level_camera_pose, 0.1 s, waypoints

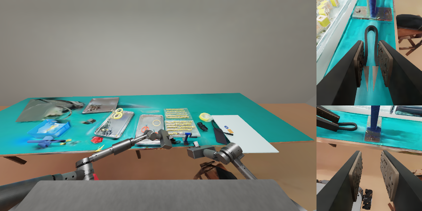R 260 672 338, -10 82 56, 98 -1 19, 22. L 146 741 435, 77 63 15, 18 1 -98, 17. Base. Camera 760, 0 61 80, 100 0 0
R565668335490582556598499519022 L536685359577563515518501402017 B500500500

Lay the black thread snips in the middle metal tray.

R565668334490582556598499519023 L536685359577563515518501402000 B500500501
